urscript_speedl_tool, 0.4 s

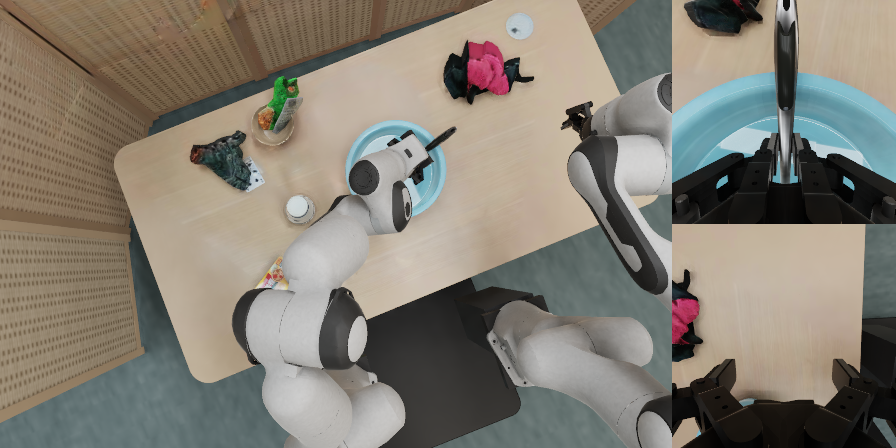R 497 1007 237, 1 100 0, 31 0 -95, 85. L 198 1243 265, 45 84 31, 56 0 -83, 13. Camera 1329, -1 100 7, 100 1 0

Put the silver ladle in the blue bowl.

speedl(in_tool([0.000, 0.000, 0.000, 0.00, 0.00, 0.00]), a=5) # right
rq_move(0) # right
speedl(in_tool([0.000, -0.001, 0.000, 0.00, 0.00, 0.00]), a=5) # left
rq_move(255) # left
